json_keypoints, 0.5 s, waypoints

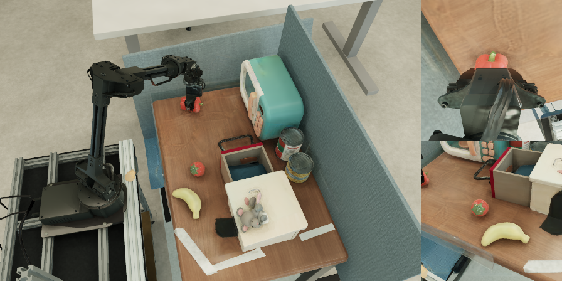R 261 270 28, 0 1 -100, -33 -94 -1, 42. Camera 205 -381 801, 10 54 -83, 98 -17 0
{"arm": {"points": [261.0, 267.9, 147.9, 271.1, 299.0, 28.4, 250.8, 240.4, 27.5]}}

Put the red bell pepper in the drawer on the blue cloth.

{"arm": {"points": [259.0, 266.2, 191.7, 266.0, 290.1, 71.9, 250.6, 244.9, 71.6]}}
